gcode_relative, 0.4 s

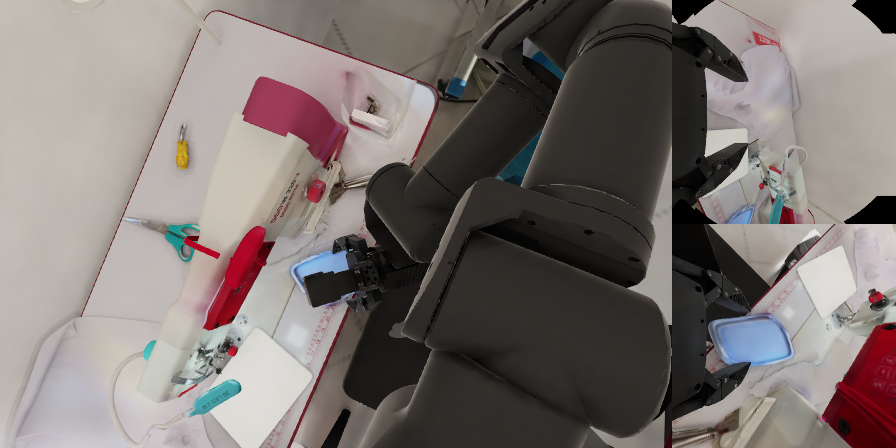R 193 -133 14, 37 32 -87, 65 -76 0, 92. L 272 332 214, 80 -22 -56, -26 -96 0, 108. Camera 96 -239 816, 18 3 -98, -90 -40 -18

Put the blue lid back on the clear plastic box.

T1 G91 G1 X-43.5 Y-71.6 Z16.5 A0.0 B-0.5 C-15.6 S77.4
